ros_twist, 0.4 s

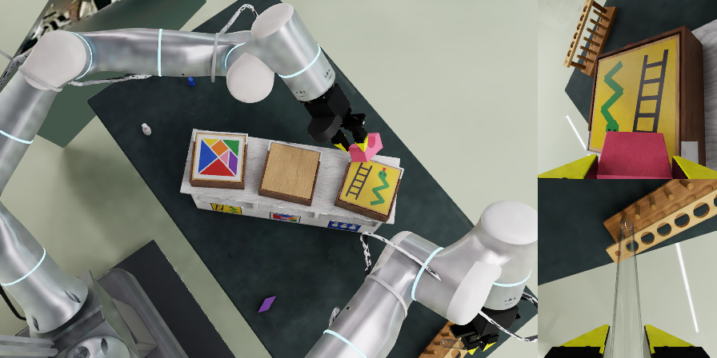R 714 -556 300, -23 -41 -88, 93 -35 -8, 19. L 796 -56 263, 16 -66 -73, -48 60 -65, 40. Camera 362 -313 1533, 17 23 -96, 81 -59 0

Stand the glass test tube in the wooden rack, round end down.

right_twist: {linear: {x: 0.031, y: -0.048, z: -0.054}, angular: {x: -0.17, y: -0.12, z: 0.05}}
right_gripper: {position: 0.005}
left_twist: {linear: {x: 0.000, y: 0.000, z: 0.000}, angular: {x: 0.00, y: 0.00, z: 0.00}}
left_gripper: {position: 0.000}
